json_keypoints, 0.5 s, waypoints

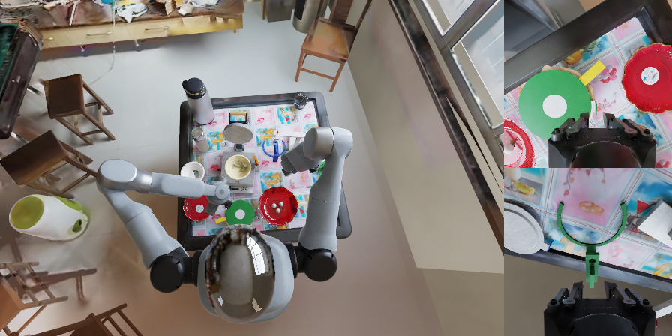R 449 -400 154, 22 -59 -77, 94 35 0, 34. L 272 96 139, 0 0 -100, 51 86 0, 24. Camera 19 -27 1361, 34 -2 -94, -8 -100 0
{"right": {"points": [422.7, -328.6, 246.6, 423.9, -409.4, 153.8, 474.4, -390.5, 153.7]}, "left": {"points": [271.6, 96.3, 259.3, 282.9, 115.2, 139.4, 260.7, 77.7, 139.3]}}

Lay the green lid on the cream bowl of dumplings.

{"right": {"points": [422.7, -328.6, 246.5, 423.2, -409.7, 153.8, 475.1, -390.3, 153.7]}, "left": {"points": [275.1, 96.6, 215.2, 286.9, 116.0, 95.3, 264.5, 78.1, 95.0]}}
